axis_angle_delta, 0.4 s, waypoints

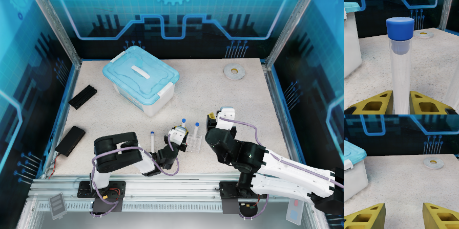R 223 -171 269, 97 -1 -25, 0 -100 1, 34. L 245 -43 108, 91 -39 -11, -40 -92 -1, 13. Camera -169 0 953, 50 0 -87, 0 -100 0

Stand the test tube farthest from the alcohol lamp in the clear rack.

right position: 0.0 0.0 0.0; gripper: 3.4
left position: 0.1 0.0 -1.1; rotation: -0.99 -0.12 0.02 0.6; gripper: 0.0
